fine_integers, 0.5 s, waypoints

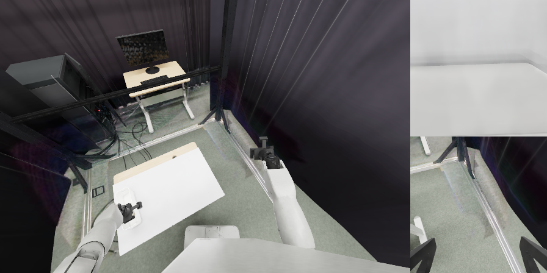R 582 -284 397, 76 -7 -65, 1 -99 13, 90. L 247 588 47, 0 0 -100, -86 -50 0, 59. Base. Camera 161 58 1139, 58 0 -82, 0 -100 0
58196,-28393,39710,27558,951,12583,8961,24746,58833,4722,27207,-15659,27,5874,0,0,0

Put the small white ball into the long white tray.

58196,-28377,39708,27560,953,12583,8969,24746,58833,10722,27269,-15703,-113,7562,-60,10,7
